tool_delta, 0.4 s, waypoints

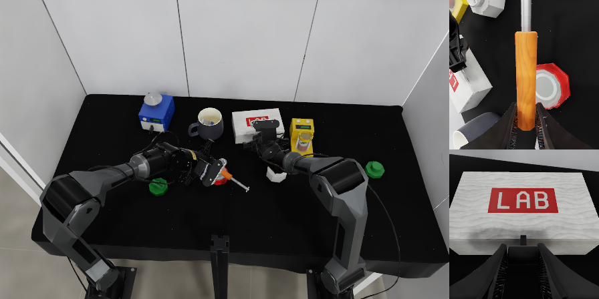R 124 903 696, -9 57 82, 99 -1 11, 26. L -38 862 555, 45 80 39, -48 59 -64, 15. Camera 961, 0 81 58, 100 0 0

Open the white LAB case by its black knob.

R550501482500510500490 L500500500500500500493
